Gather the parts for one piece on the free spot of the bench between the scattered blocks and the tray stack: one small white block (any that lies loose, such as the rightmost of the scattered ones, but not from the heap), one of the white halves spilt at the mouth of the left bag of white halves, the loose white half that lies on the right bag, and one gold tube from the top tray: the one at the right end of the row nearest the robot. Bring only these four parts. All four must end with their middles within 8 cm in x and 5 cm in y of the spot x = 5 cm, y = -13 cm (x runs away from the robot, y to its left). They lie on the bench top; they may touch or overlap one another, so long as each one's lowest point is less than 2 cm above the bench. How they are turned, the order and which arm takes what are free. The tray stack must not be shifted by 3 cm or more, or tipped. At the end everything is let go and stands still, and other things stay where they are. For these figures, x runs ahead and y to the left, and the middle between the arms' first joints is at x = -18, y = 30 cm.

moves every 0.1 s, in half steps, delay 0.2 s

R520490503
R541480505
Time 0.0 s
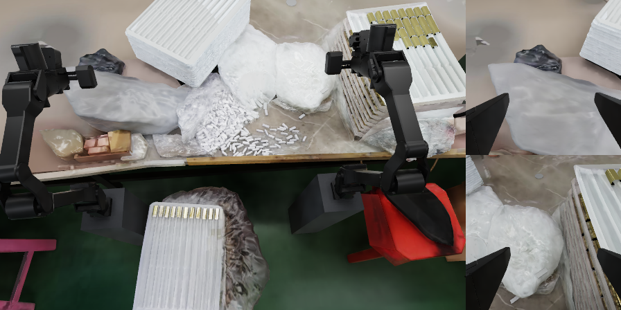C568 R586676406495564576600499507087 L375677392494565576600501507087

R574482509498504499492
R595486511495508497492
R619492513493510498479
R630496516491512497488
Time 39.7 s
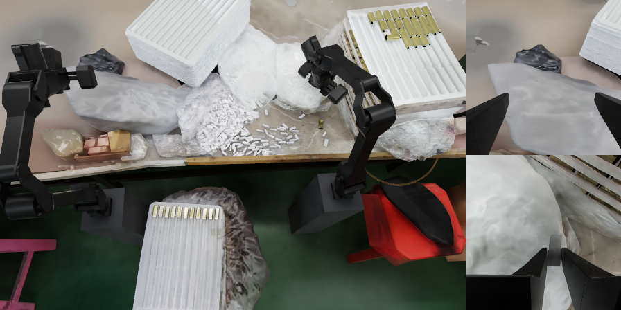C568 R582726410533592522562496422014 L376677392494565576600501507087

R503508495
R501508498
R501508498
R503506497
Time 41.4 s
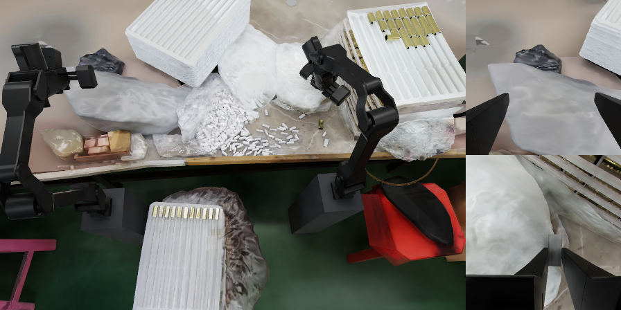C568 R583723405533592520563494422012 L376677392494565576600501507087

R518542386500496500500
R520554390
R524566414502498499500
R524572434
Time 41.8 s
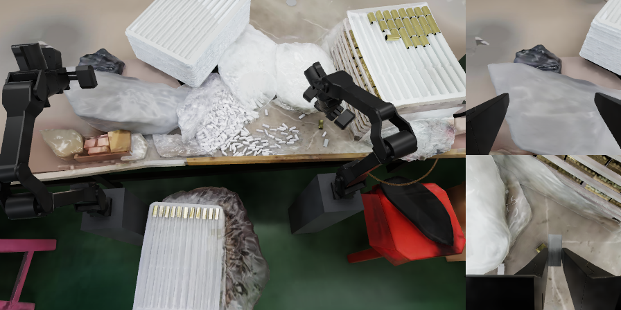C568 R586730380533592521565494424012 L376677392494565576600501507087

R523562464
R520552482500498500500
R512536497
R506528498
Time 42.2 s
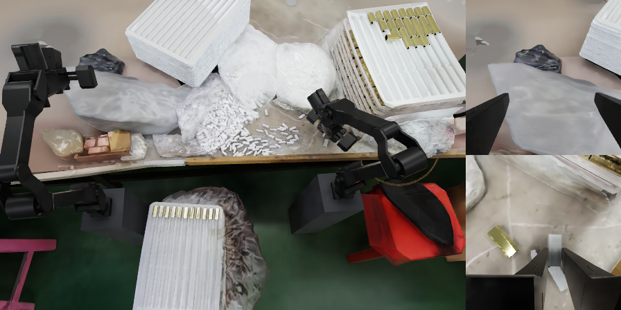C568 R590741371533592522565495424012 L376677392494565576600501507087

R502512499
R499504498
hold
hold
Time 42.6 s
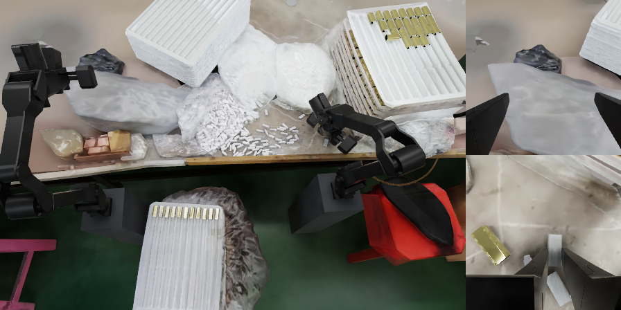C568 R591745371533592522566494425012 L376677392494565576600501507087

hold
R500498500500500500511
R500498500500500500511
R500484500501500502507
R500472500
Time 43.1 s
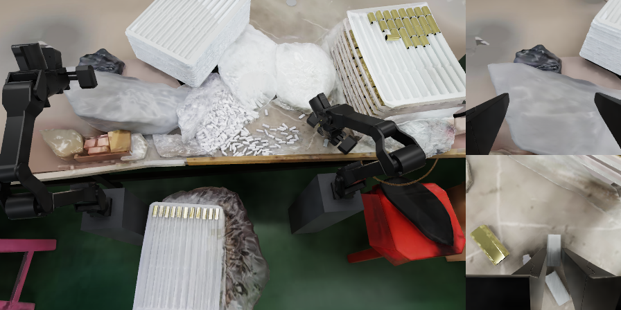C568 R591745371533592522566494425020 L376677392494565576600501507087

R494448500500500500513
R489432497500500500513
R481422493500500500521
R477420492500502500513
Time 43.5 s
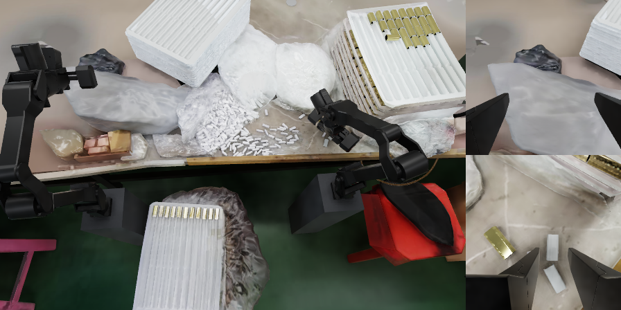C568 R590738371532592522566495425033 L376677392494565576600501507087

R479434494500500500508
R486452494
R493476498
R496492499
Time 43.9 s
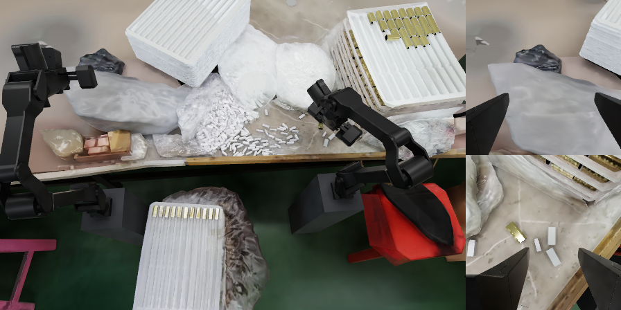C568 R586724369532592521565495425049 L376677392494565576600501507087

hold
hold
hold
hold
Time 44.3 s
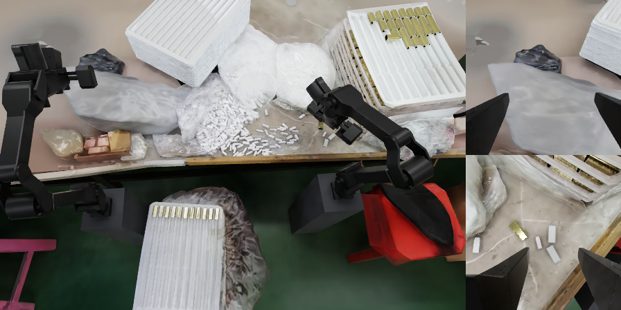C568 R585721369532592522566495425049 L376677392494565576600501507087

hold
hold
hold
hold
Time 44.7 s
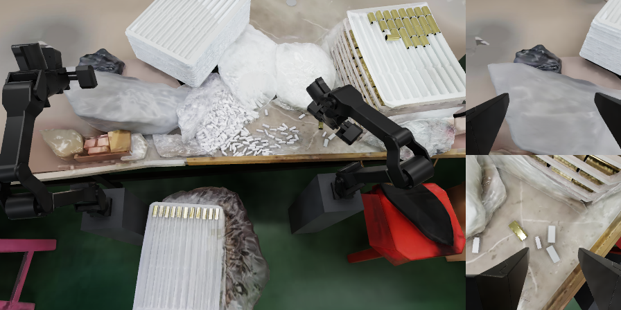C568 R585721369532592521566495425049 L376677392494565576600501507087

hold
hold
hold
hold
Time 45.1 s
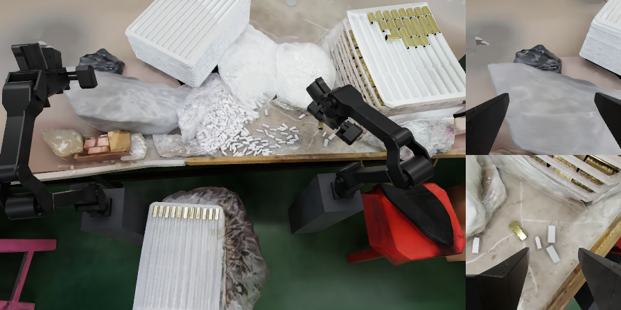C568 R585721369532592521566495425049 L376677392494565576600501507087

hold
hold
hold
hold
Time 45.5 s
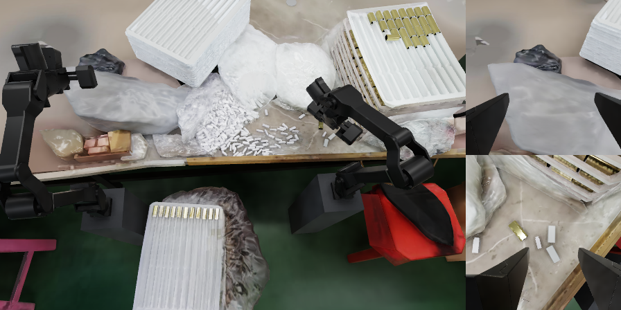C568 R585721369532592521566494425049 L376677392494565576600501507087

done
